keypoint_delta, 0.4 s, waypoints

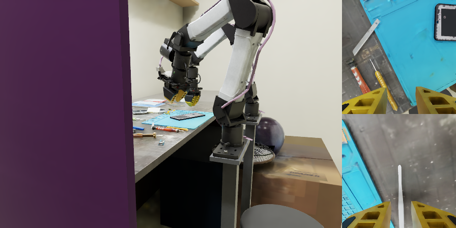R 111 214 1316, -2 100 0, 64 1 77, 20. L 12 137 955, -17 91 38, 76 -13 64, 28. Camera 250, 0 20 98, 100 1 0

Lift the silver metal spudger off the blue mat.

R496519500508501502502501495 L525487507498474537478470550
